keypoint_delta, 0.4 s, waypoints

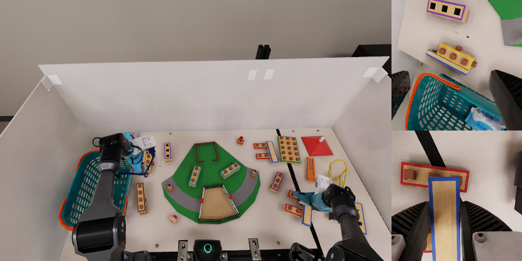R 450 848 283, 8 97 22, 92 1 -39, 31. L -239 727 450, 8 92 38, 38 33 -86, 92. Camera 905, -1 78 63, 100 1 0

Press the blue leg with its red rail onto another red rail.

R506507504542499491482498511 L500500500500500500500500500
